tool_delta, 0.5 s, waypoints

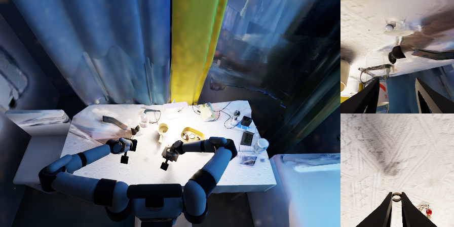R 12 1235 460, 0 100 0, -91 0 41, 11. L -244 1097 511, -9 85 52, -98 -17 11, 44. Camera 1267, 1 83 55, 100 -1 0

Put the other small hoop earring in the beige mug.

R497502461500500501492 L500500500500500500501
